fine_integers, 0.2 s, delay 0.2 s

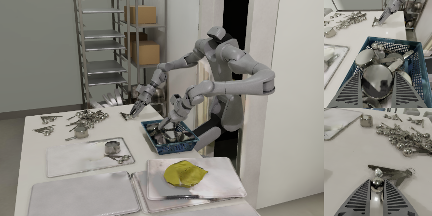R 452 -315 30, 65 13 -75, 25 -97 5, 35. L 375 146 115, 18 -64 -74, -98 -19 -8, 90. Camera 969 1687 830, -32 -88 -34, -94 34 0
45182,-31502,2990,-28724,-3887,-10929,3492,37465,14555,11458,19939,-16876,8324,9036

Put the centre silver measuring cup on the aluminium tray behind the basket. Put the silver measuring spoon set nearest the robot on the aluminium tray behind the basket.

45024,-31409,5345,-28866,-4149,-11512,0,37257,14790,15615,19950,-16854,8286,4960
